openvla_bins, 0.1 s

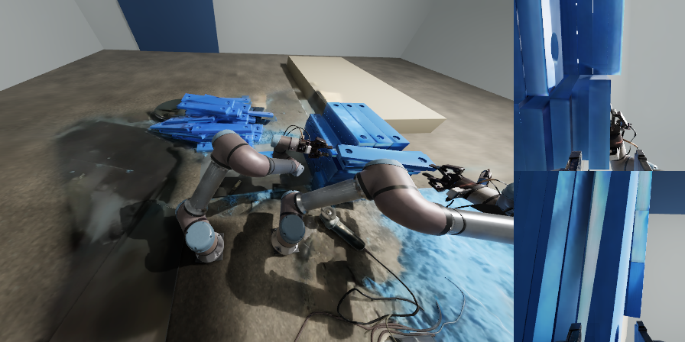R 877 -5 730, -14 -57 81, -7 -81 -58, 48. L 400 -111 801, 97 21 -13, 4 -64 -77, 48. Camera 893, 4 -64 -77

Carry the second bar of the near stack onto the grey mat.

127 129 129 132 126 129 140 130 129 128 128 128 128 140
